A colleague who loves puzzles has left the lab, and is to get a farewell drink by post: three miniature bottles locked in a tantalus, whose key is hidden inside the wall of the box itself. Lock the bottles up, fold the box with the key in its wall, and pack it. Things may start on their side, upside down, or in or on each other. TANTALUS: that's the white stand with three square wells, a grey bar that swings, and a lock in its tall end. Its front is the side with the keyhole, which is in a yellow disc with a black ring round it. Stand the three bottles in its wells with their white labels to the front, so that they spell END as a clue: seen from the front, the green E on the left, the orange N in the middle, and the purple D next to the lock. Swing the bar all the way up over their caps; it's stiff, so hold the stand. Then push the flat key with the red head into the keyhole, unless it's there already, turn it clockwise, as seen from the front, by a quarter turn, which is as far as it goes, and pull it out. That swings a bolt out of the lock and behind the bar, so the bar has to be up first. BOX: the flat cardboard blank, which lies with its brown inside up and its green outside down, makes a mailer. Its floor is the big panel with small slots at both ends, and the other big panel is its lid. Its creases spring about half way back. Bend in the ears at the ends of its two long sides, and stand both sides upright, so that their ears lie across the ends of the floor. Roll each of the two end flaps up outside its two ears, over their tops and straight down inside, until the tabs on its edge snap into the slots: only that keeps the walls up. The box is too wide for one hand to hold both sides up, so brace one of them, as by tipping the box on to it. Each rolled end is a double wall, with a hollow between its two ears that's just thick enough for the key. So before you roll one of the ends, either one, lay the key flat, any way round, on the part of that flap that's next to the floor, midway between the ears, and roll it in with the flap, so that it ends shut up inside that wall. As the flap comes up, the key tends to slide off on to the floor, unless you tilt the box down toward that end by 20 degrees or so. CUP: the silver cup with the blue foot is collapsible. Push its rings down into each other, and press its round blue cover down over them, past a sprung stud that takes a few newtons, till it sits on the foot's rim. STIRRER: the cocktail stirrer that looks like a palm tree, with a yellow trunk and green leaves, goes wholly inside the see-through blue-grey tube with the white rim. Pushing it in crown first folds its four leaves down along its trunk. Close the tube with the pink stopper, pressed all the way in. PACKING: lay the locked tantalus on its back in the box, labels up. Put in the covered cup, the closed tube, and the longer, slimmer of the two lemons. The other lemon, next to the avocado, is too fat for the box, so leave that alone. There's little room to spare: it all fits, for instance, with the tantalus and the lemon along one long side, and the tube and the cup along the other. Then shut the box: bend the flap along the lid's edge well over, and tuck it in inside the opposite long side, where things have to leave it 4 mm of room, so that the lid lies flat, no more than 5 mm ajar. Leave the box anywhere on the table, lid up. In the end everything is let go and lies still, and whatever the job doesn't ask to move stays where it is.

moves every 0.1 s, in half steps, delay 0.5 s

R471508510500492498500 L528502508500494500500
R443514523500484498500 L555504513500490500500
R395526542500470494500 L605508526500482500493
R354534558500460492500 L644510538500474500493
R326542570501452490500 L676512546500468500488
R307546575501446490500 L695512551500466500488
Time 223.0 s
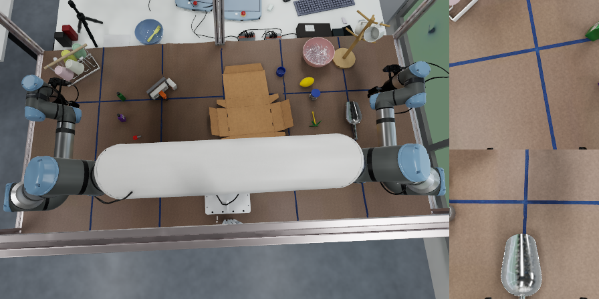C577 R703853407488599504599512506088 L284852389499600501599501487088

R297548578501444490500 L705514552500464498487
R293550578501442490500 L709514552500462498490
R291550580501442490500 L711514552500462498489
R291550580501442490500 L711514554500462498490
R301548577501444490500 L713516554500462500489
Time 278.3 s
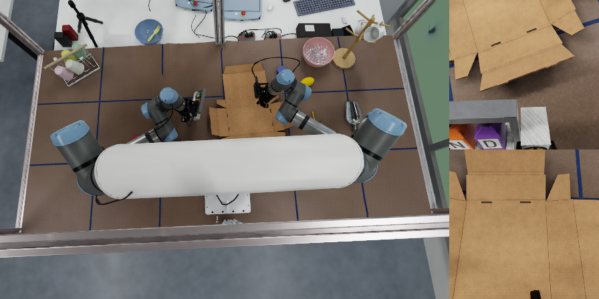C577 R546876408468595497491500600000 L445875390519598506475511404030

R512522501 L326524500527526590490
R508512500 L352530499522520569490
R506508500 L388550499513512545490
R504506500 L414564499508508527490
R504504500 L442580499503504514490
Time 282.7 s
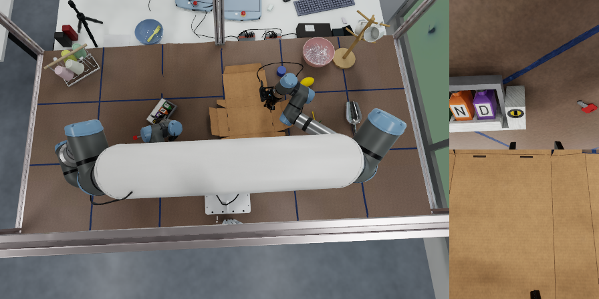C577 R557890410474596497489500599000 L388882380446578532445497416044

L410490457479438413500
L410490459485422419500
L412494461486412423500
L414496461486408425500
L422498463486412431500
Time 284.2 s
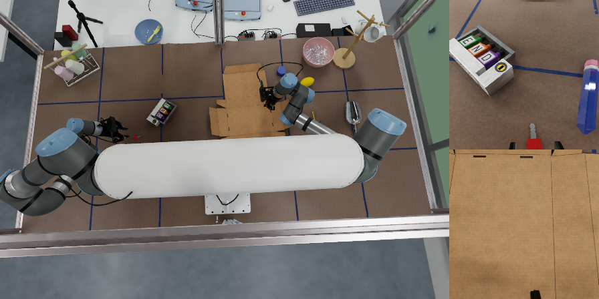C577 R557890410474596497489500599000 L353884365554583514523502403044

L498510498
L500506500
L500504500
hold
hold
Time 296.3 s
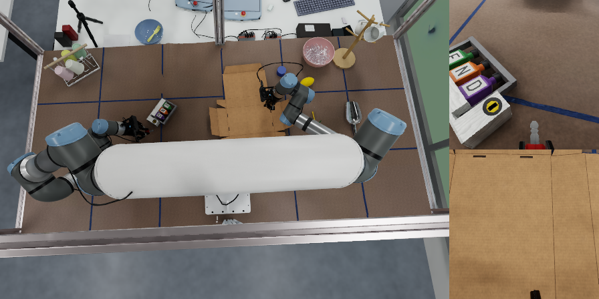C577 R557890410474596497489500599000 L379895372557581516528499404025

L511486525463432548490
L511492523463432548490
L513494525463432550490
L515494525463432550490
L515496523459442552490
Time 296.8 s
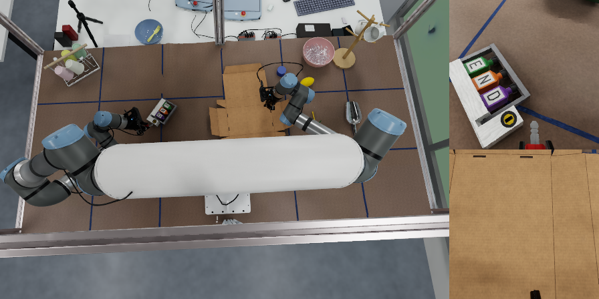C577 R557890410474596497489500599000 L382884377543589517544495410025

L515494523453452551490
L517494523445468553490
L517492523435480552490
L517492523429488552490
L517490523425494552490
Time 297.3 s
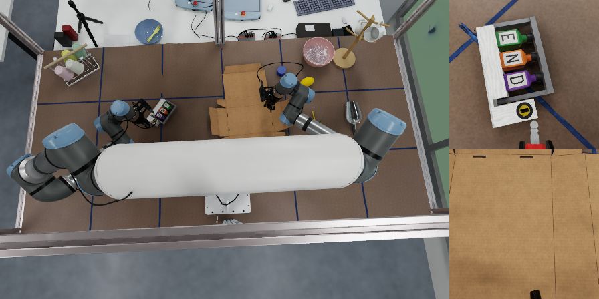C577 R557890410474596497489500599000 L383883381514599508574495433025

L519488521423496550490
L519486521421498549490
L519486519423498548490
L517488517423498548490
L517494517438500536490
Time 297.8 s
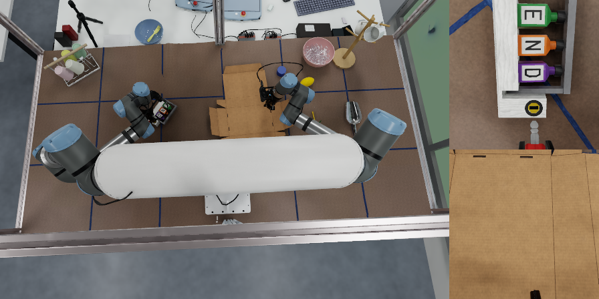C577 R557890410474596497489500599000 L384884384486597479585501447025

L519502515452500527490
L517514513471500516490
L514528509483500509490
L510526507492500506490
L506520504
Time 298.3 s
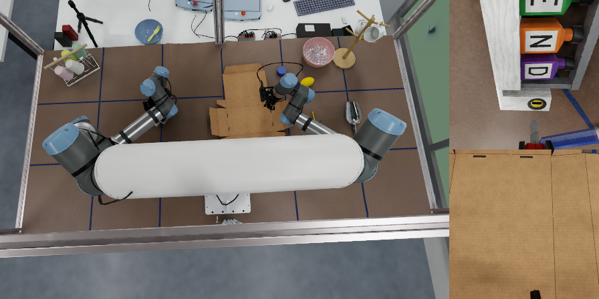C577 R557890410474596497489500599000 L385884387463574444585502447025

L506512502
L504506502
L504504502
L504502502
hold
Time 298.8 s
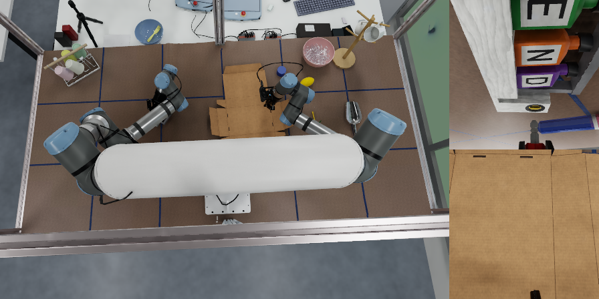C577 R557890410474596497489500599000 L387886389457560432585502447025

hold
hold
hold
hold
L500504500
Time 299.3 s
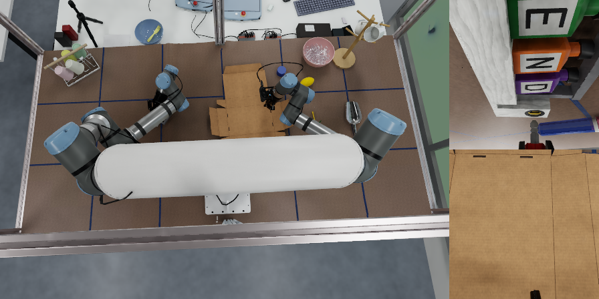C577 R557890410474596497489500599000 L387887389457559432585502447025

L500508500
L500510500
L500512500
L500512500
L500512500
L500510500
L500510500
L500508500
L500506500
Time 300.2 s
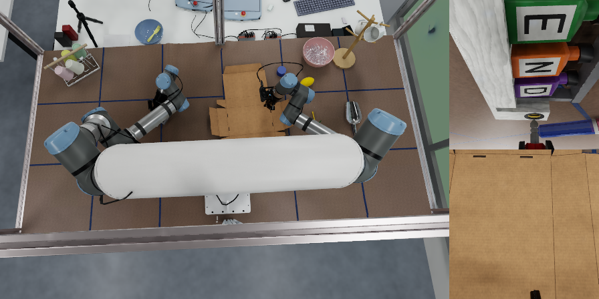C577 R557890410474596497489500599000 L388888389457560432585502447025

hold
hold
hold
hold
hold
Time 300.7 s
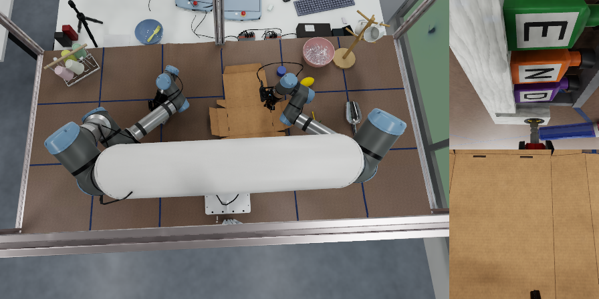C577 R557890410474596497489500599000 L388889389457560432585502447025

hold
L500500500
L500502500
L500504500
L500506500
L500510500
L500512500
L500514500
L500516500
L500518500
L500518500
L500514500
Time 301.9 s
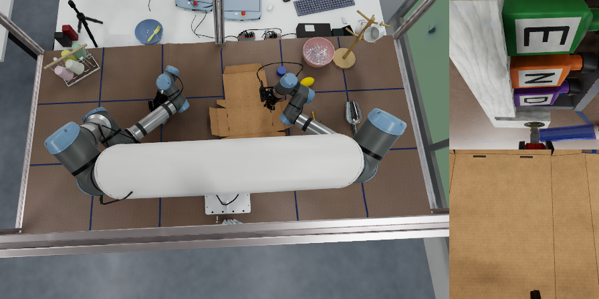C577 R557890410474596497489500599000 L388891389457559432585502447025

L500510500
L500506500
hold
hold
hold
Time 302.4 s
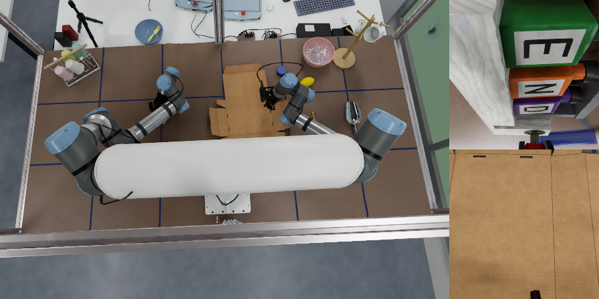C577 R557890410474596497489500599000 L388893389457559432585502447025

hold
hold
L500498500500500500514
L500498500500500500514
L500498500500500500514
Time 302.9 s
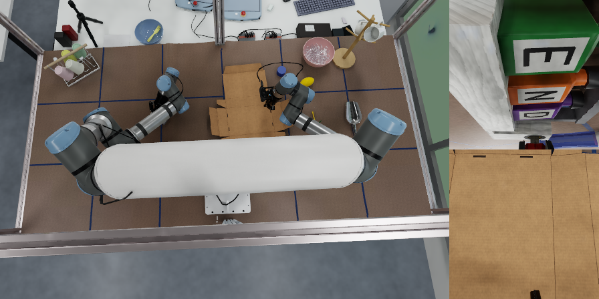C577 R557890410474596497489500599000 L388894389457559432585502447025

L500498500500500500514
L500498500500500500513
hold
hold
hold
hold
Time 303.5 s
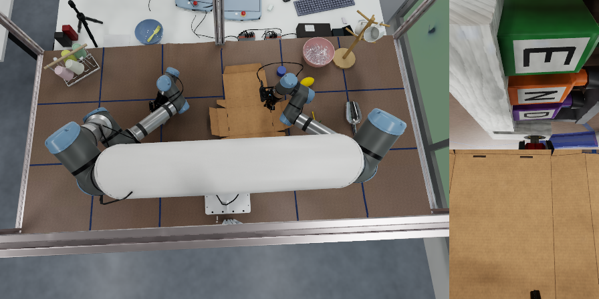C577 R557890410474596497489500599000 L388894389457559432585502447032

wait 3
L504476508
L509452517
L518424527
L526406534
L536412532
L542422529
L561442528513500491500
L574460528525500483500
L598476536548500469500
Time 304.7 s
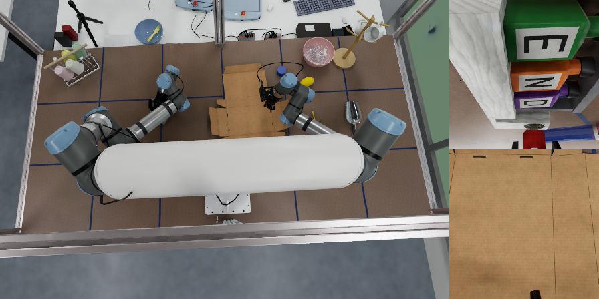C577 R557890410474596497489500599000 L389889390457559432585502447039

L618488543567500456500
L633496548581500447500
L649498551590500441500
L661496553594500437500
L669496552596500435500
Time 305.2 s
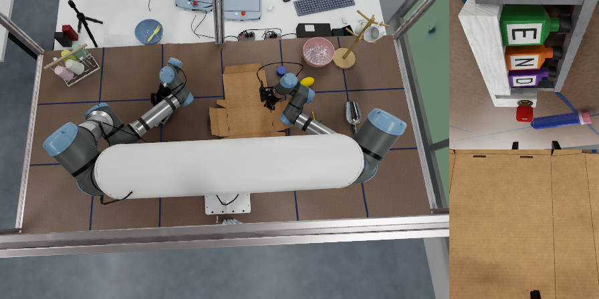C577 R557890410474596497489500599000 L396879395458564435585502447039

L669494550584514433493
L666492548572530432493
R500520498 L662492545556552433485
R498540498 L656494543546570435485
R498562498 L652496541540582438480
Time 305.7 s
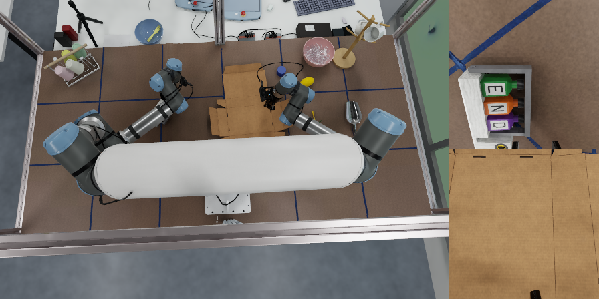C577 R557890410474596497489500599000 L416879404479593469585502447039

R498576498 L648498541538590440483
R496574498 L640502538537592442480
R496570498 L636504536537592442483
R496552498 L619508529533586448482
R498538500 L601512524531580452486
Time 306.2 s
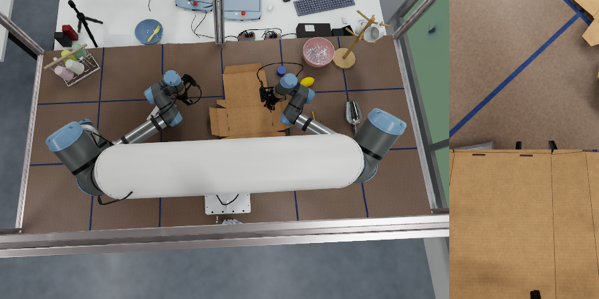C577 R558892410474597497489500599000 L441878412512599505573495432029

R498526500 L585526521522560465490
R498518500 L575538522515540477493
R498514500 L561560518509524486500
R496512500 L551580513504512492500
R496508500 L540580506502506496500
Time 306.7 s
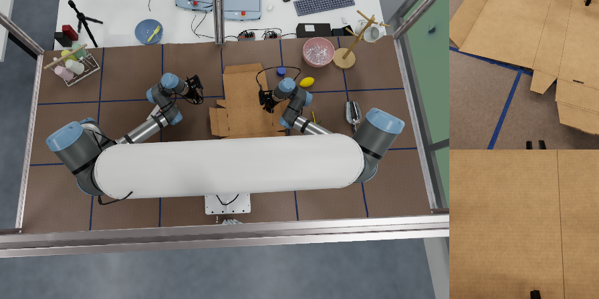C577 R558902410474597497489500599000 L462879418544589510532494405008

R496506498 L530576506
R498504498 L520554501
L512536501
L508520498
L504512498
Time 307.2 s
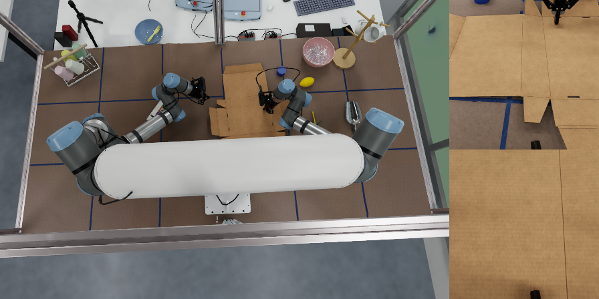C577 R558905410474597497489500599000 L472885421557582506511499401000

L504506498
L502504496
L502502496
hold
hold
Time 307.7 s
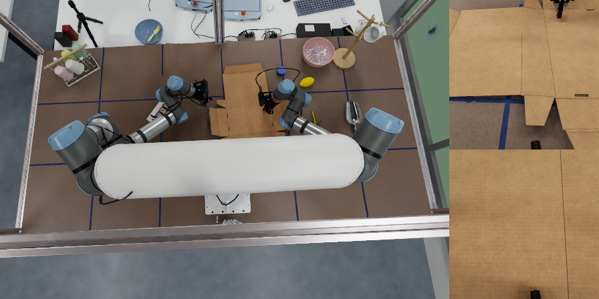C577 R557906410474596497489500599000 L475893422557582506510500401000

hold
hold
hold
L506528502
R500502500 L512556503
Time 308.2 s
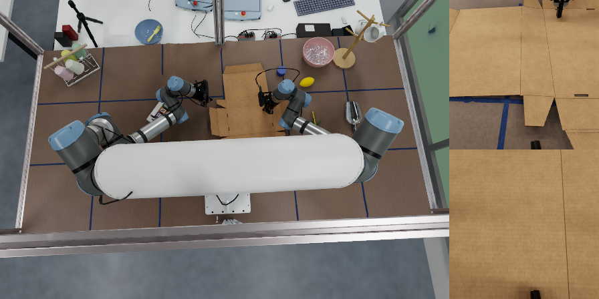C577 R557906410474596497489500599000 L475893422557582506510500401000

L514572505
R500504500 L516578505
L524560503
L530540504
L536522504
L538512504
L538490502
L538472498
L544458499
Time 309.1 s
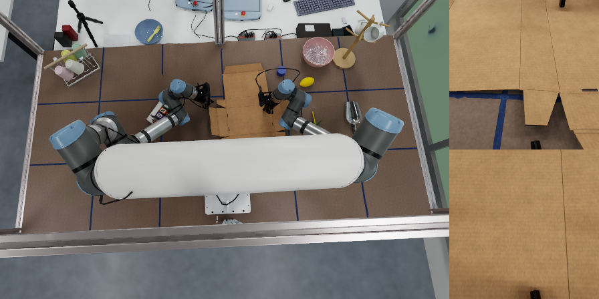C577 R558906410474597497489500599000 L477902422557582506510500401000

L552448497
L558450499
L558456499
L544448501
L528440500
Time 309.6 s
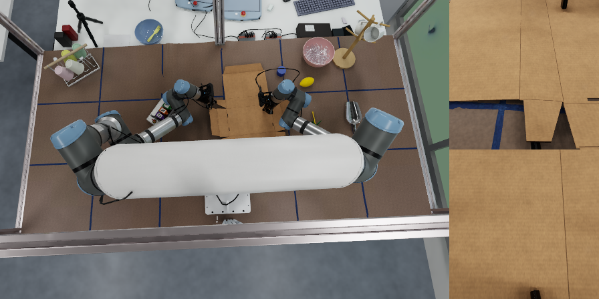C577 R557906410474596497489500599000 L483903422557582506510500401000

L518436495
L512434493
L521450479
L538466462
L568478438
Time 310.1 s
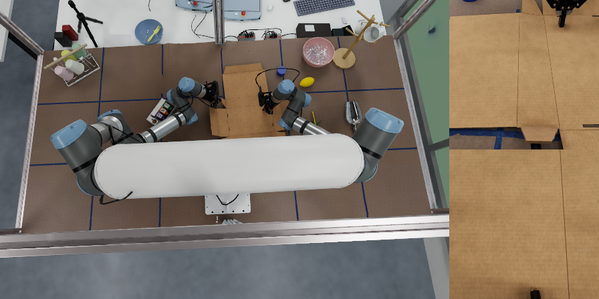C577 R557906410474596497489500599000 L490896422557582506510500401000

L593490413
L595502413
L589512421
L570530440
L553546457
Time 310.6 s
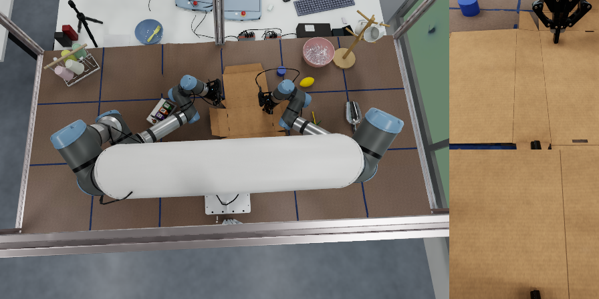C577 R557906410474596497489500599000 L494888420557582506510500401000

L532568474
L519584485
L510586493
L504582496
L502564498
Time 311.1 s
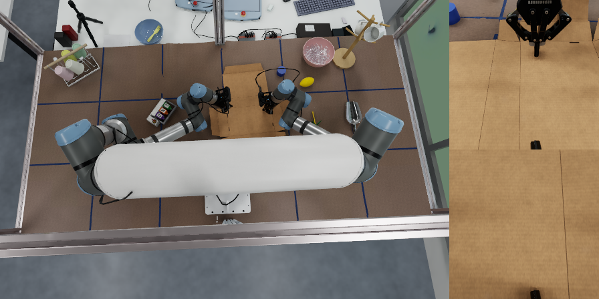C577 R557906410474596497489500599000 L507889408557582506510500401000

L502546500
L502530500
L502522500
L500516500
L500514500
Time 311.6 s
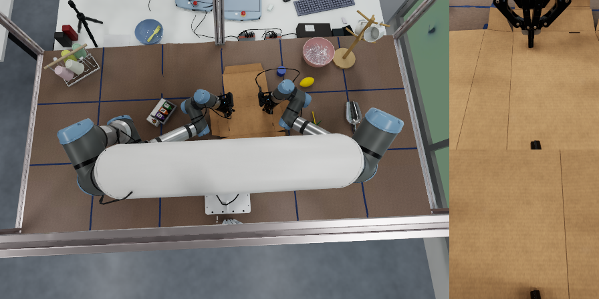C577 R557906410474596497489500599000 L510900405557582506510500401000

L500510500
L500506502
L502504502
hold
hold
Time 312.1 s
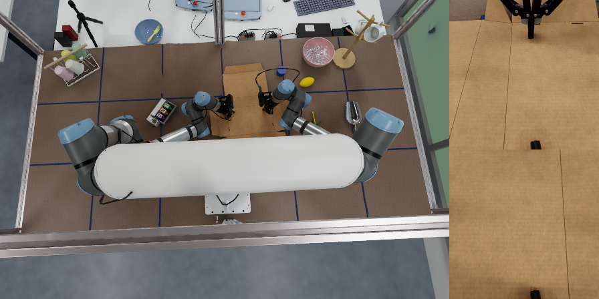C577 R557906410474596497489500599000 L510905405557582506510500401000

hold
hold
hold
hold
R510472501 L498502500
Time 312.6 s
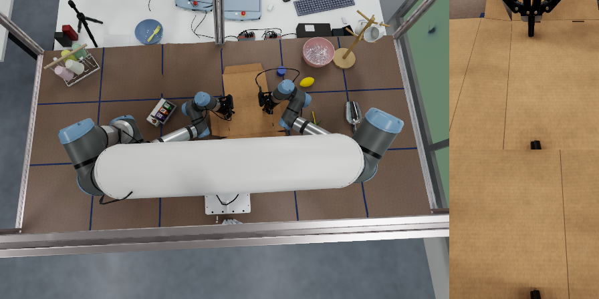C577 R557906410474596497489500599000 L510906405557582506510500401000

R520444503 L498504500
R532416506 L498504500
R543396511 L498504500
R553402521500500506500 L498504500
R560412530497500512500 L498504500
R577436553497500522500 L498504500
R594456574496500532500 L498504498
R613472595496500542500 L498504498
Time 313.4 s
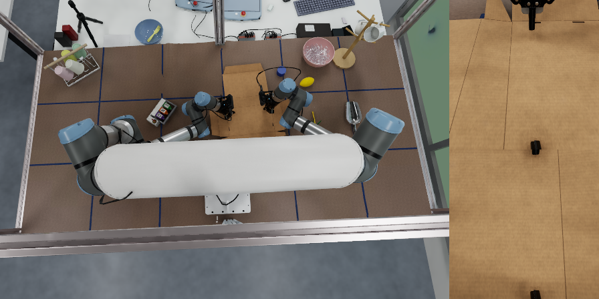C577 R559901410474597497489500599000 L510906406557582506510500401000

R628482610495500548500 L496504498
R620490603495500546500 L496504498
R607494592495500544500 L496504498
R580510569498500532500 L498504498
R559526550499500522500 L496504498
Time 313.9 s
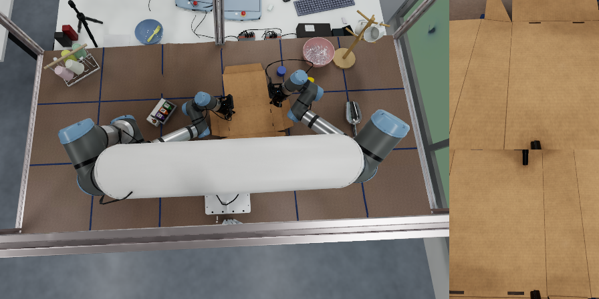C577 R568890416466594496489501599000 L510906406558582506510500401000

R532558530499500514500 L496504498
R513586517500500508500 L496504498
R504590508 L496504498
R496588502 L496504498
R484562499 L496504498
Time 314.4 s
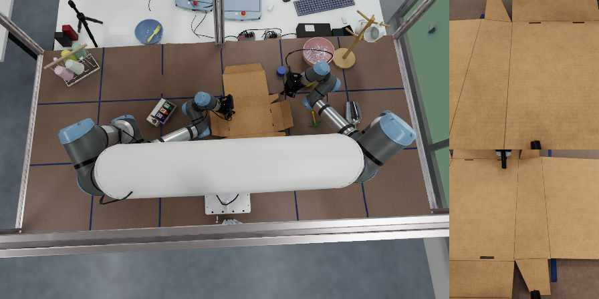C577 R584890430446584494489501599000 L510906406558582506510500401000

R474540498 L496504498
R466520498 L496504498
R462510496 L496504498
R462488494 L496504498
R464470492 L496504498
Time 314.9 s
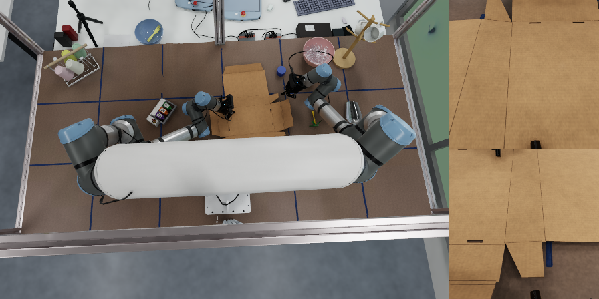C577 R586901433443582493489501599000 L510906406558582506510500401000

R457454489 L496504498
R453448485 L496504498
R449452485 L496504498
R447456487 L496504498
R463448490 L496504498
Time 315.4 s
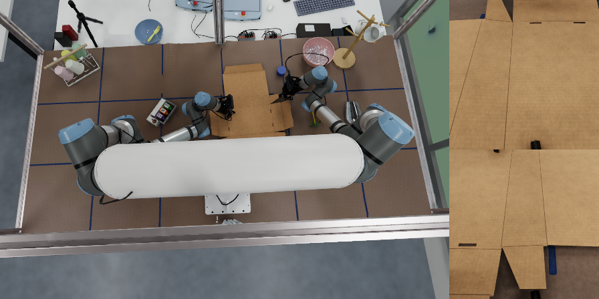C577 R582904433442581493489500599000 L510906406558582506510500401000

R476438495 L496504498
R493432490 L496504498
R503426484 L496504498
R508438462 L496504498
R511452443 L496504498
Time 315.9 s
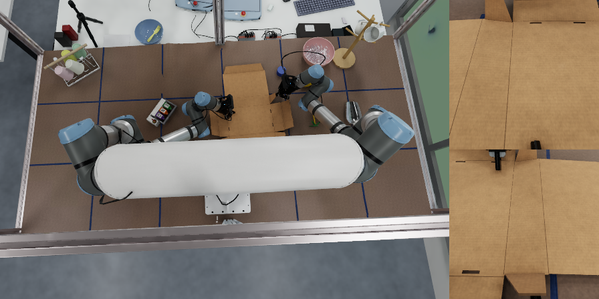C577 R574897431442581493489500599000 L510906406558582506510500401000

R514470395 L496504498
R514482355 L496504498
R515490317 L496504498
R516492295 L496504498
R524496295 L496504498
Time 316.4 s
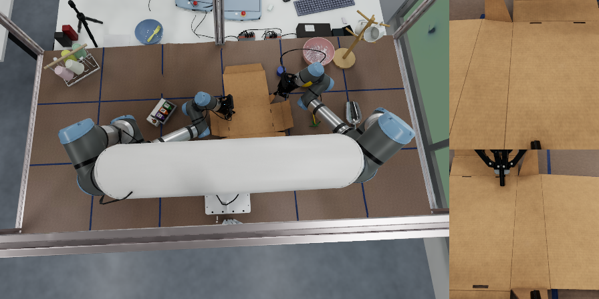C577 R572888428442581493489501599000 L510906406558582506510500401000

R532500300 L496504498
R553508317 L496504498
R572514332 L496504498
R593522351 L496504498
R608530368 L496504498
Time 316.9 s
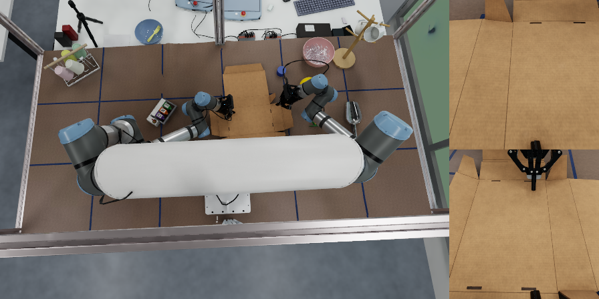C577 R574886407442581493489500599000 L510906406558582506510500401000

R598528396 L496504498
R585524419 L496504498
R559514447 L496504498
R536508468 L496504498
R521504483 L496504498
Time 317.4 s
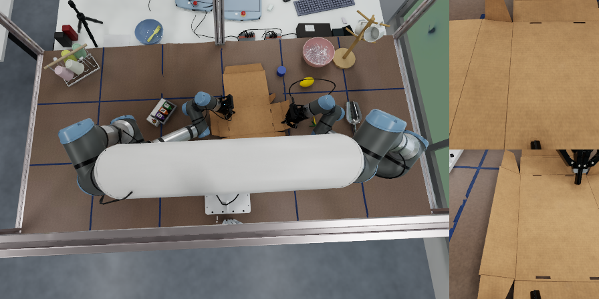C577 R583888380442581493489500599000 L510906406558582506510500401000

R511500491 L496504498
R506500496 L496504498
R504500498 L496504498
L496504498
L496504498
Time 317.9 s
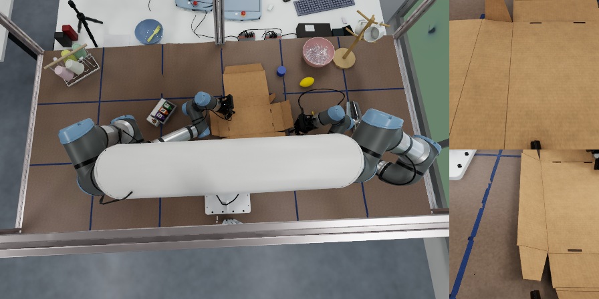C577 R594891368442581493489500599000 L510906406558582506510500401000

L496504498
L496504498
L496504498
L496504498
L496504498
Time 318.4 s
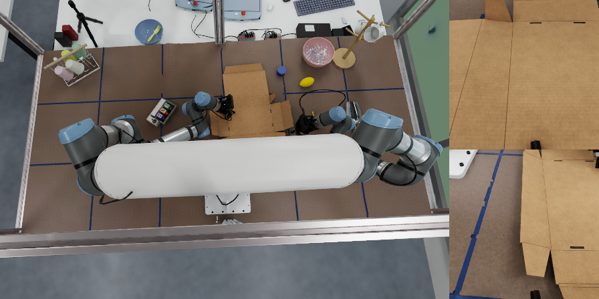C577 R595892367442581494489500599000 L510906406558582506510500401000

R494526498 L496504498
R488554495 L496504498
R486570493 L496504498
R484578493 L496504498
R476560495 L496504498
R470540494 L496504498
R464522496 L496504498
R462512496 L496504498
R464492504 L496504498
R463474510 L496504498
R457460516 L496504498
